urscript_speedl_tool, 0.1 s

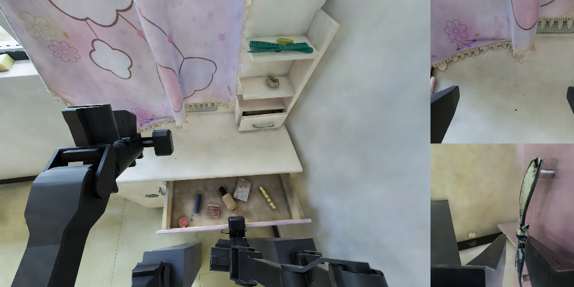R 85 731 9, -1 91 41, -8 -40 91, 14. L -204 356 244, -7 63 77, 100 1 9, 86. Camera 640, 0 85 53, 100 0 0

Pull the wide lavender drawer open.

speedl(in_tool([0.003, -0.013, -0.011, 0.03, 0.05, -0.01]), a=5) # right
rq_move(216) # right
speedl(in_tool([0.000, 0.000, 0.000, 0.00, 0.00, 0.00]), a=5) # left
rq_move(0) # left
